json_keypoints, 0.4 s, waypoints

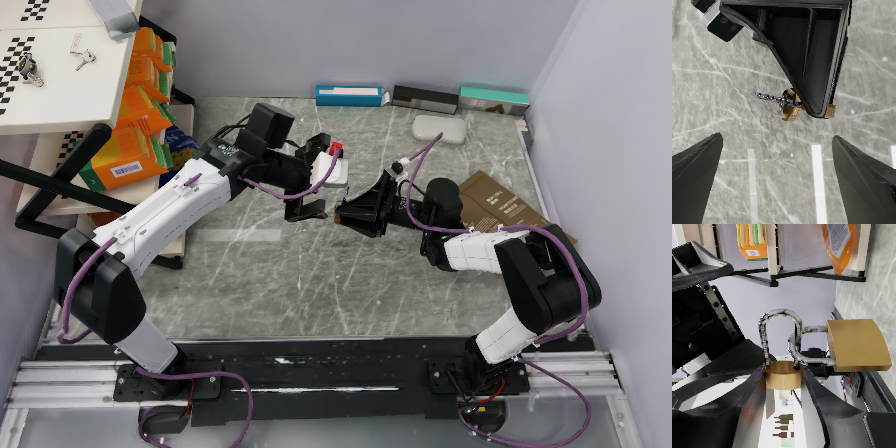R 271 -37 198, 31 95 -4, -2 -4 -100, 29. L 294 -1 235, 10 -82 -56, -96 8 -28, 88. Camera -202 26 943, 51 -5 -86, -3 -100 4
{"right": {"points": [233.6, -151.3, 203.2, 271.8, -36.6, 223.1, 270.7, -38.3, 173.8]}, "left": {"points": [282.0, 97.4, 303.1, 242.4, 3.2, 220.2, 345.5, -5.3, 250.8]}}

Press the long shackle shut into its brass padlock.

{"right": {"points": [233.9, -151.5, 202.7, 271.6, -37.2, 208.0, 271.1, -37.9, 188.0]}, "left": {"points": [284.4, 95.5, 300.5, 232.7, 3.5, 221.7, 338.8, -8.3, 240.4]}}
